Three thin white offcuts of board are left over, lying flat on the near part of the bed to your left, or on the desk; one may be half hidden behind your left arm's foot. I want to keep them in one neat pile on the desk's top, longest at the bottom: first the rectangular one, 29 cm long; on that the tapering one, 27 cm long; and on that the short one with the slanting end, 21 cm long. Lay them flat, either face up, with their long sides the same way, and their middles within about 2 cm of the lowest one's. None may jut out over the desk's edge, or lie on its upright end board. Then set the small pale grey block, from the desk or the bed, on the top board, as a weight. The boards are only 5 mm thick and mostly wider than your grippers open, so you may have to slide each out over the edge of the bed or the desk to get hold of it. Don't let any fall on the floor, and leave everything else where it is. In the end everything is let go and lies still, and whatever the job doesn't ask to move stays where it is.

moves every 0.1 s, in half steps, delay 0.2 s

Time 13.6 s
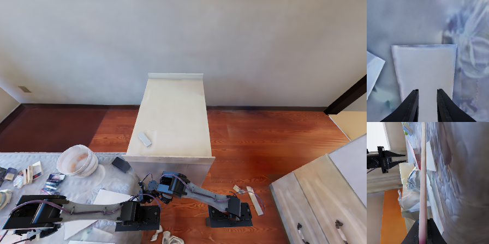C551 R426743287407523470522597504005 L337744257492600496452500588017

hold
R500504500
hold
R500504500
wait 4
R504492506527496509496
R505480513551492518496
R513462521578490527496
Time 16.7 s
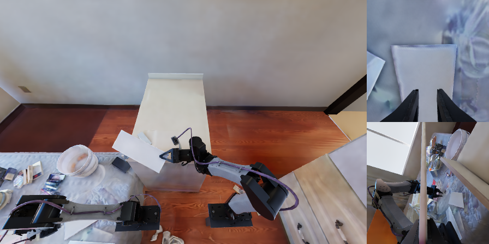C551 R477658326401515501514592537005 L337744257492600496452500588017

R597542618435510494496
R598546601440510498496
R594544590447510501496
R573560564459508504496
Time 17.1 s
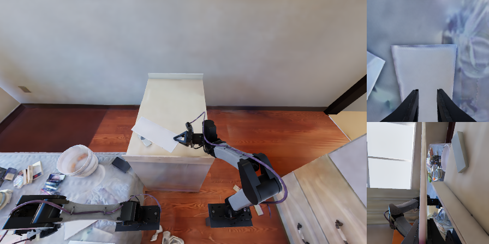C551 R493658350402516508516598512005 L337744257492600496452500588017

R556574546470506504496
R530580522480502502496
R515578506487498501496
R509572493486498498496
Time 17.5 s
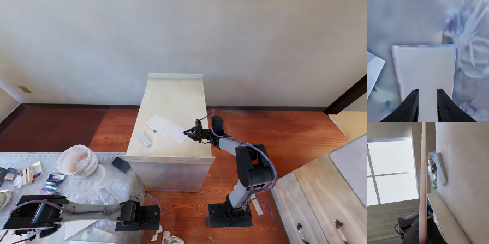C551 R504664361402516513516599496005 L337744257492600496452500588017

R508572486484498497496
R511566481476498490514
R511562479469498480508
R514562478463498469511
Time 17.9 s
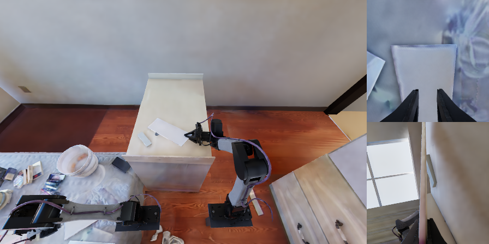C551 R505673362402518512516598490006 L337744257492600496452500588017

R517560481459500459500
R514558482459500454510
R516562478456502451508
R511560479460500457509
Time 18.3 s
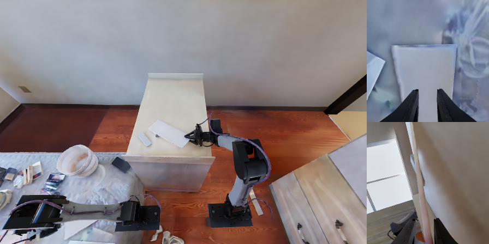C551 R506677362405530510527594481019 L337744257492600496452500588017

R506558481462498462506
R512552477470498474500
R519542471478498484500
R534538456481498489500
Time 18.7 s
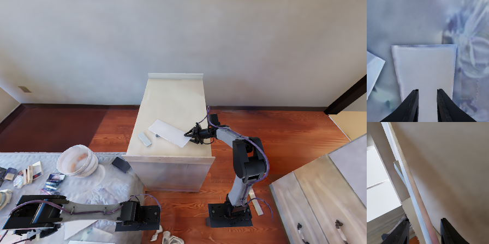C551 R507679364411546507542587473029 L337744257492600496452500588017

R546534448482498492500
R559530434475498487500
R566518428472500484500
R562490431469500480515
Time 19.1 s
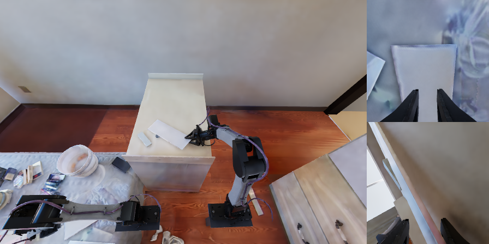C551 R509682360413550504546584470030 L337744257492600496452500588017

R559472434466502477515
R553444447470514483508
R549418458476524490500
R548410455478530495500
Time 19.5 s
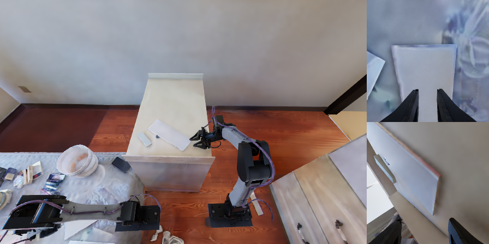C551 R517678355417555502551579465044 L337744257492600496452500588017

R544414458480530496500
R539430465482526497500
R534444471484522497500
R525472478484516497500
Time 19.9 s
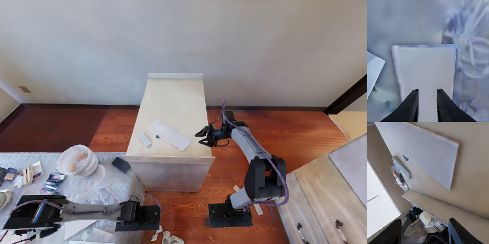C551 R522663352418556512548579461044 L337744257492600496452500588017

R519494482482510497500
R513512484480508496500
R513516486480506496500
R512514488482506497500
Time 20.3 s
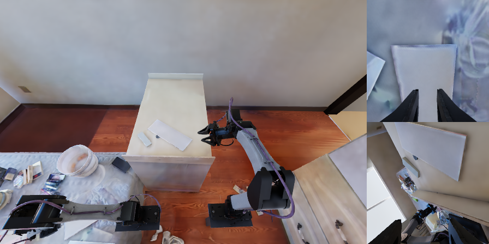C551 R525654350419555519544579459044 L337744257492600496452500588017

R512514488484504497500
R509512489486504498500
R506510492488502497500
R502508494492500499500
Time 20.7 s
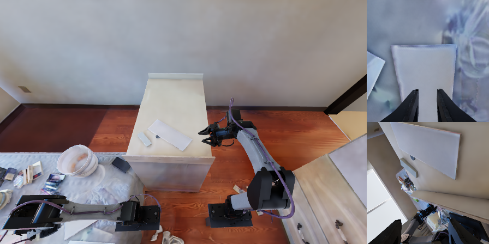C551 R526655349420557518544577455044 L337744257492600496452500588017

R501506498
R500506500
R499504502
hold
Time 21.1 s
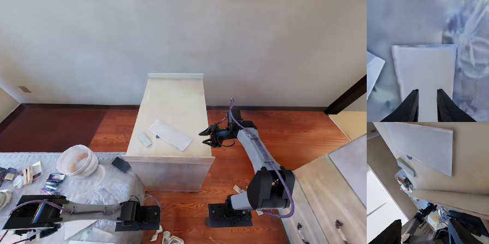C551 R527656348420558516545575451044 L337744257492600496452500588017

hold
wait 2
L485520489
L473542477
L462568466
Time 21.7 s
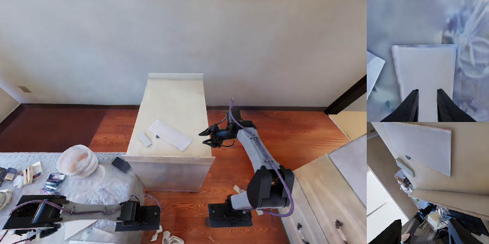C551 R527656348420558516545575451044 L337744256492600496452500587017

L471594461501500494500
L493582475499502491500
L499578482499502491500
L497576488499504491500
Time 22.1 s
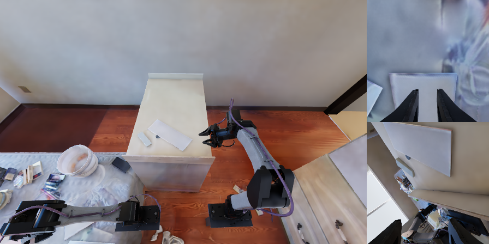C551 R527656348420558516545575451044 L328750252488599495450498586017

L492582488501504494500
L503590488501504494500
L519580495501502492500
L520570500501504494500
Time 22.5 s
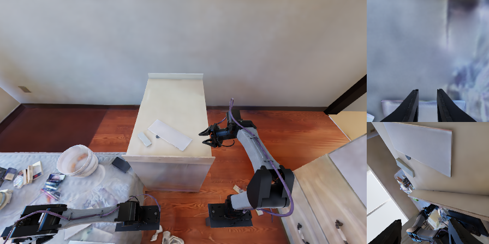C551 R527656348420558516545575451044 L324761248489599495449499586017

L514550504500504496500
L507538503
L515536504
L521536507501504494500
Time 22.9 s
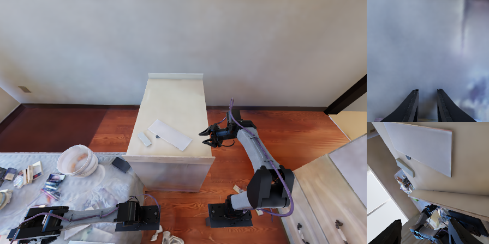C551 R527656348420558516545575451044 L325767248491599495449500586017

L528540510501504494500
L534544512501504494500
L546542520501504492500
L561540526501504492500
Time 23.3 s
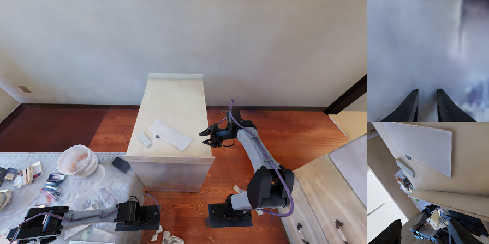C551 R527656348420558516545575451044 L324767247490599495449499586017

L572538531500504489500
L579536534501504487500
L577532539502504486500
L579530540502504486500
